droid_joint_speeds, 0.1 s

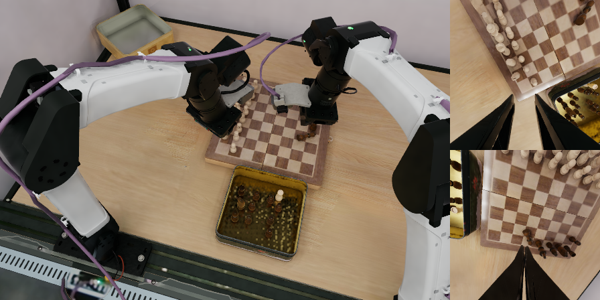R joints 32 125 116 -76 -5 -71, 368 -53 114, 3 13 -99, 97 23 6, 0. L joints -30 93 70 -50 1 -4, 302 127 109, 24 -15 -96, -44 -90 2, 28. Camera -119 6 725, 51 14 -85, 27 -96 0

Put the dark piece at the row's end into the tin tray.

[-0.06, 0.34, 0.40, -0.18, -0.03, -0.57, 1.00, 0.01, -0.01, 0.00, 0.00, 0.00, 0.00, 0.67]
